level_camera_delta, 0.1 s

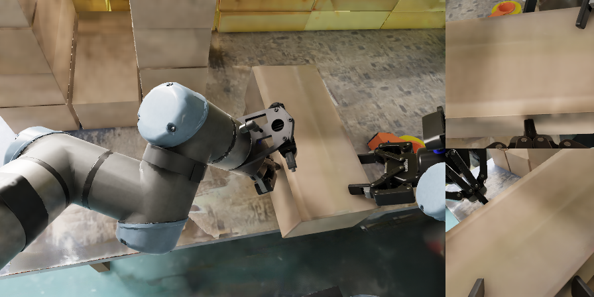R 324 503 268, -72 66 20, 45 24 86, 88. L 169 512 276, 63 75 21, 20 11 -97, 0. Camera 754, 11 85 52, 99 -13 0

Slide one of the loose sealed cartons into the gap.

R429489487500500501500 L431487487504501500500
